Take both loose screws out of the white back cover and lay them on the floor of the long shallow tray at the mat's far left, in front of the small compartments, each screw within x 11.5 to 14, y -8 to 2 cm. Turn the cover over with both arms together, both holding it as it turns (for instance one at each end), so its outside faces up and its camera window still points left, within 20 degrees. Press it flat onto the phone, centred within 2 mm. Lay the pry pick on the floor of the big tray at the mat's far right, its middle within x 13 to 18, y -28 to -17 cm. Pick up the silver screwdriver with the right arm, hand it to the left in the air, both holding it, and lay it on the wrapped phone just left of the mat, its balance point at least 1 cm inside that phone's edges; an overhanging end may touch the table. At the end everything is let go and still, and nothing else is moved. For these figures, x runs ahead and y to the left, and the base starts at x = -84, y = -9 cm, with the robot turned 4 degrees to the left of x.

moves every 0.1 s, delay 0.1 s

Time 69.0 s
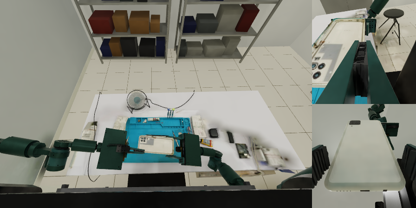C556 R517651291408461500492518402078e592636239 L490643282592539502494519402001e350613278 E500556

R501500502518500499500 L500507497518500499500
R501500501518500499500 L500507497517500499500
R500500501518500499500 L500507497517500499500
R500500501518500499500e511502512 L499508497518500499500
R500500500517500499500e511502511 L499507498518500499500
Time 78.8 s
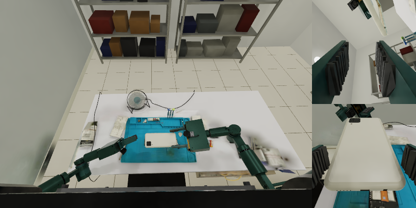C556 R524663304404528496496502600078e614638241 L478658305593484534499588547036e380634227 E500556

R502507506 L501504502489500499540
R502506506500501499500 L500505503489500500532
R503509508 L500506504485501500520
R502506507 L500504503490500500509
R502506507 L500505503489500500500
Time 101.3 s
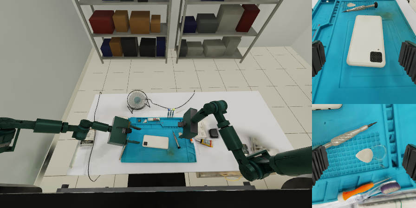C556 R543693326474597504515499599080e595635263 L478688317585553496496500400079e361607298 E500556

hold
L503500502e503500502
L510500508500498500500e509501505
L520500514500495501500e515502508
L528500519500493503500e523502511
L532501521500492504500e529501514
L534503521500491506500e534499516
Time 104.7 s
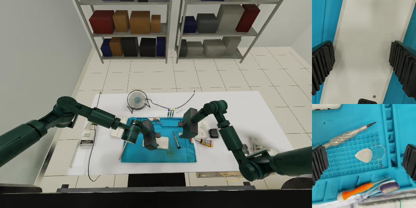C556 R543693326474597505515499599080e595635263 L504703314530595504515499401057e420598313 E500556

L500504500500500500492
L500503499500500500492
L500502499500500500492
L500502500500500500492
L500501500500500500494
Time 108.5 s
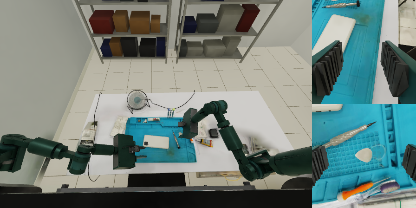C556 R543693326474597505515499599079e595635263 L488678290570571511517499401040e366619286 E500556

R500509500500500500490
R501507500500500500490
R501506500500500500490
R500506500500500500490
R500506500500500500490
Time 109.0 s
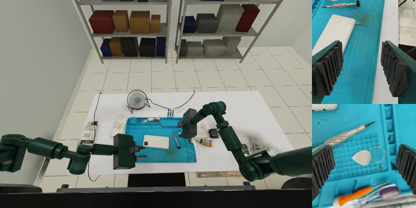C556 R543696327474596505515499599064e595635263 L488678290570571511517499401040e366619286 E500556

R500506500500499500490
R500505500500499500490
R501504500500500500490
R501503500500500500490
R500504500500500500491
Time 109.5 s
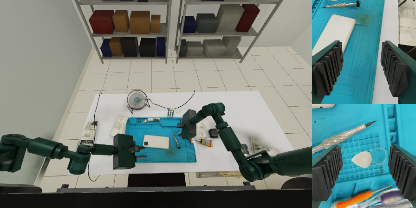C556 R542698327474596505515499599046e595635263 L488678290570571511517499401040e366619286 E500556

R500504500500500500495
R500504499
R500504500
R500504500
R501504500
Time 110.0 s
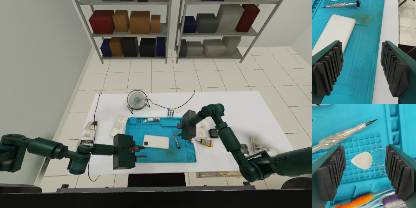C556 R542700327474596505515499599042e595635263 L488678290570571511517499401040e366619286 E500556

R501504500
R500504500
R500504500
R500503500
hold
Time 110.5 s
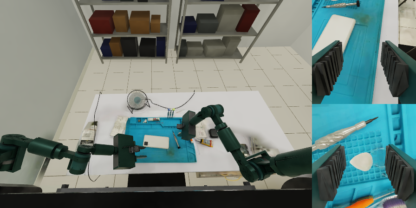C556 R542702327474596505515499599042e595635262 L488678290570571511517499401040e366619286 E500556

hold
hold
R501504499
R502508498
R503509497
R503509497
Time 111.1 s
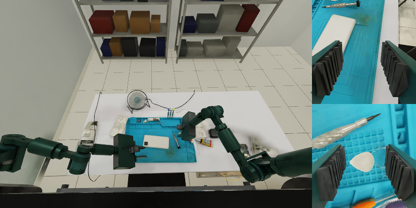C556 R543704327474596505515499599042e595635262 L488678290570571511517499401040e366619286 E500556

R501506499
R500504500
R500503500
R500504500
R500504500
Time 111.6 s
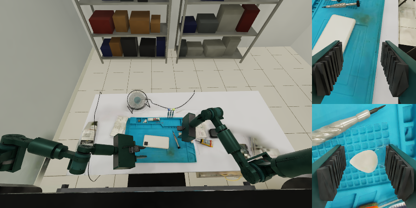C556 R543707326474596505515499599042e596635261 L488678290570571511517499401040e366619286 E500556

R500502500
hold
R500501500500500499495
R500501500500500499495
R501501500500500500494
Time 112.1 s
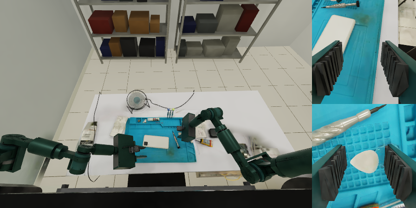C556 R543707326474596505515499599039e596635261 L488678290570571511517499401040e366619286 E500556

R501501501500500500494
R500501501500500500494
R502501500500500499494
R501500499500500500494
R501501500500500500494
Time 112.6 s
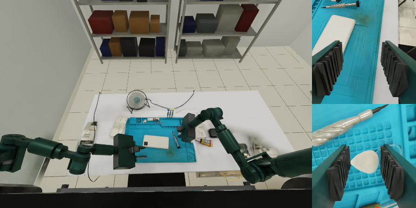C556 R543707326474596505515499599031e596635261 L488678290570571511517499401040e366619286 E500556

R500501500500500500494
R500500501500500500495
R500500501500500500495
R500495500500500500507
R500491500
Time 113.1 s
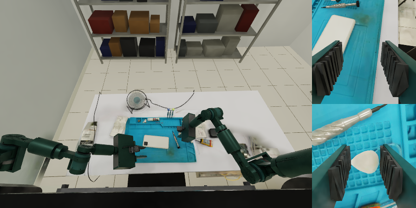C556 R543707326474596504515500599031e596635261 L488678290570571511517499401040e366619286 E500556

R500488501
R500486500
R500486500
R500492500
hold
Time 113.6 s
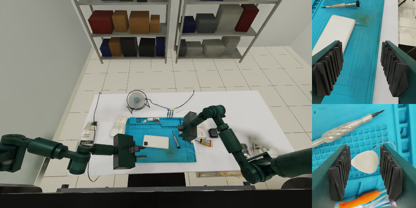C556 R544701325474596504515500599031e596635261 L488678290570571511517499401040e366619286 E500556

hold
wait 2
R497500506502507502500
R495499512504514504500
R496499509503510503500
R496500508502510503500
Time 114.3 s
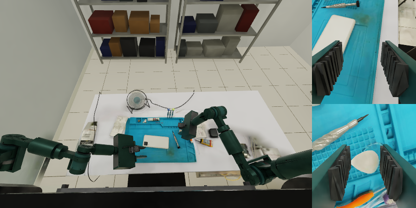C556 R543700329472595511528497596031e595636258 L488678290570571511517499401040e366619286 E500556

R495499512503514504500
R497499507502510502500
R497499507502510503500e502501495
R495499512504514504500e501501492
R496499508503509503500
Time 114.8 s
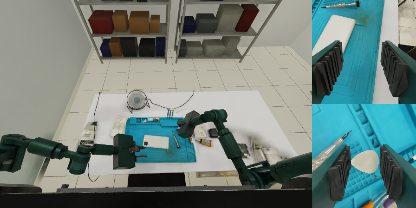C556 R541699334470593522548495588031e592636254 L488678290570571511517499401040e366619286 E500556

R498500508502510503500
R495499511503514504500
R496499507503510503500e501501496
R496499507502509503500e504501498
R497499510503511503500
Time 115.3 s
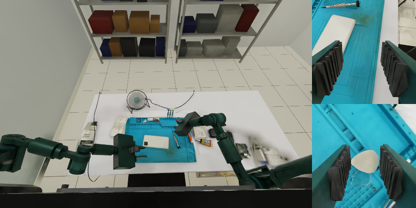C556 R539698339469589533565494576031e590635250 L488678290570571511517499401040e366619286 E500556

R497499509503510503500
R497500507502509502500
R496500508502510502500e502501500
R496499507502509503500e507502501
R499499507502507502500
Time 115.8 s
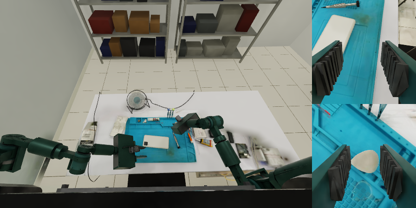C556 R537698342472586542578496562031e588635248 L488678290570571511517499401040e366619286 E500556

R498499506502507502500
R497500505502506502500e502501500
R497500504501506502500e507502503
R499500505501505501500
R499499505502504501500
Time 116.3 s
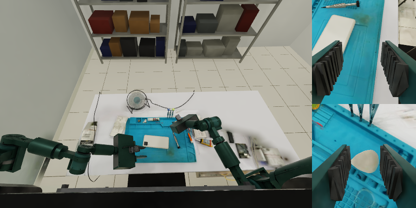C556 R537698346475584548586497551031e589635248 L488678290570571511517499401040e366619286 E500556

R498499504502504501500
R498500503501504501500e507502504
R498500503500504501500e510502507
R499500503501503501500
R499499504502504501500
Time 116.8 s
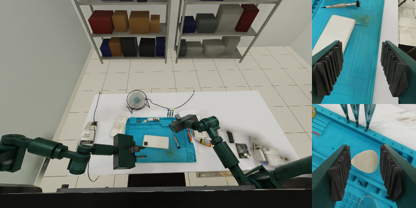C556 R536698347477583551589498545031e590635248 L488678290570571511517499401040e366619286 E500556

R499499504501504501500
R498499503501504501500e504501505
R498500503501504501500e507502505
R499500504501503501500
R499499504501504501500
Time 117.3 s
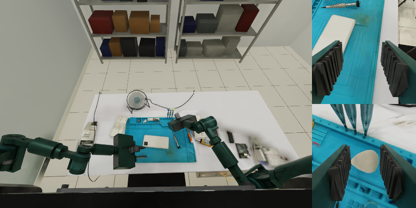C556 R535697349479581555593499538031e590635249 L488678290570571511517499401040e366619286 E500556

R499500503501503501500
Re506502504
Re507502505
hold
hold
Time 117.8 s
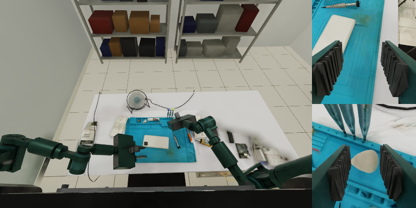C556 R535697350479580556594500535031e590635249 L488678290570571511517499401040e366619286 E500556

R500502500
R500505500
R500506500
R500505500e509502507
R500504500e510502508
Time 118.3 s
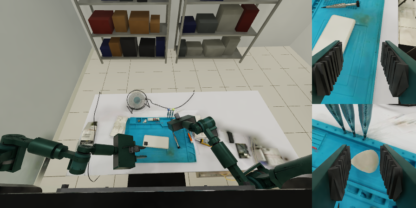C556 R535699350479580556594500535031e590635250 L488678290570571511517499401040e366619286 E500556

R501504501
R500504500
R500504500
R500504500
R500503501e507501506
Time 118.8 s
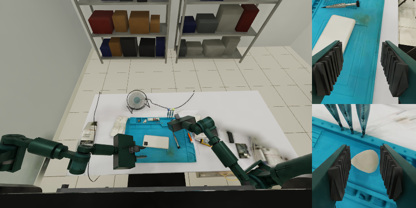C556 R535701350479580556594500535031e593636252 L488678290570571511517499401040e366619286 E500556

R500503501e508501507
R500504501
R500504500
R500504500
R500504500
